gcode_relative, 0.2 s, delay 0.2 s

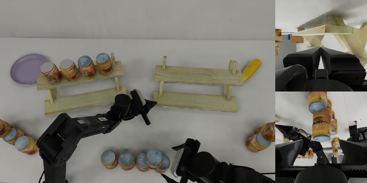R 94 -112 204, 31 63 -71, -90 43 0, 87. L 363 -76 75, 42 -86 -31, 90 44 0, 0. Camera -10 -17 892, 47 2 -88, 2 -100 -1

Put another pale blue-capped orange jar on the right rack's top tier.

T1 G91 G1 X6.8 Y15.4 Z-18.0 A0.0 B0.0 C0.0 S88.2
T2 G91 G1 X11.8 Y-0.3 Z-9.7
